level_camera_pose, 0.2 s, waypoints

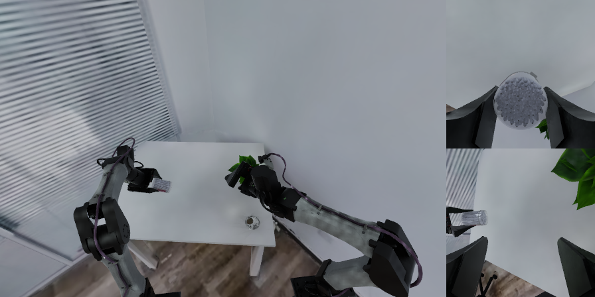R 31 644 448, -43 40 81, 72 69 5, 87. L -326 737 502, 15 94 31, 14 -34 93, 52. Camera 867, -2 71 70, 100 3 0
R508661362457540581572569505087 L418684375515594531514466593052

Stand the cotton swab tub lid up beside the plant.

R496659364455522587557582508087 L427684375532591526503472596039
